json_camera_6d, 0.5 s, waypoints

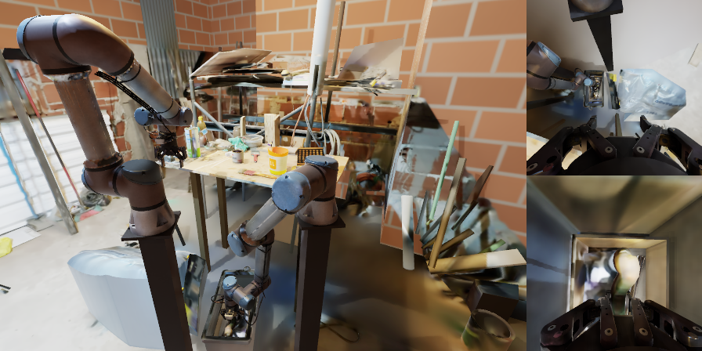R -172 846 1450, 1 92 40, -100 -3 9, 32. L -442 -41 1229, 0 92 39, -100 -3 9, 87. Camera 1443, -1 -92 -39
{"right": {"position": [-0.172, 0.846, 1.450], "rotation": [-0.095, 0.399, -0.912, -0.995, -0.027, 0.092], "gripper": 0.032}, "left": {"position": [-0.442, -0.041, 1.229], "rotation": [-0.097, 0.393, -0.914, -0.995, -0.034, 0.091], "gripper": 0.087}}

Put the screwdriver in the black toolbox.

{"right": {"position": [-0.171, 0.855, 1.452], "rotation": [-0.095, 0.386, -0.917, -0.995, -0.027, 0.092], "gripper": 0.000}, "left": {"position": [-0.442, -0.042, 1.229], "rotation": [-0.096, 0.393, -0.915, -0.995, -0.035, 0.090], "gripper": 0.087}}
